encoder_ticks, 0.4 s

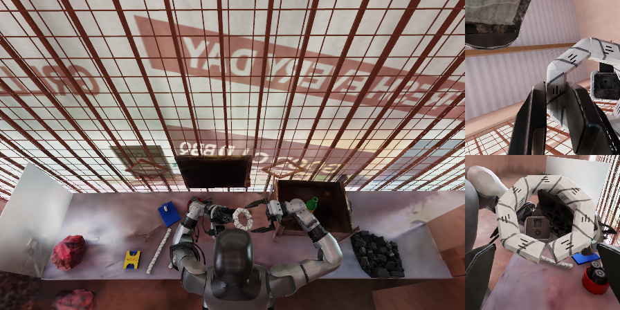R joints -59 -79 30 -15 83 5 71, 202 -42 311, -26 97 -6, 96 26 6, 80. L joints -59 36 -20 6 65 -71 59, 185 16 343, -44 -62 65, 26 -78 -57, 15. Camera -89 0 1191, 54 3 -84, 4 -100 -2
1376,1152,2390,1882,2996,2100,2861,80,1377,2460,1822,2119,2788,1238,2719,15

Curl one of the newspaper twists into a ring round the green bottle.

1347,1161,2391,1852,3013,2128,2821,78,1377,2460,1822,2119,2788,1238,2719,0
